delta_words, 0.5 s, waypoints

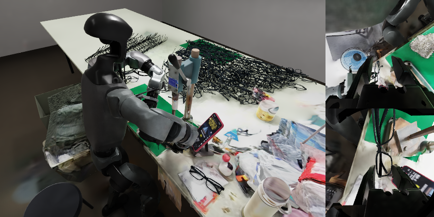R 58 589 455, -12 91 39, 53 -27 80, 35. L -77 547 551, -27 70 -66, 5 70 72, 41. Camera 665, 0 65 76, 100 0 0

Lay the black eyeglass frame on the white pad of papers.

R right 101 up 53 near 148 tipnear 19 cw 15 tipright 11 close 35 L right 0 open 1
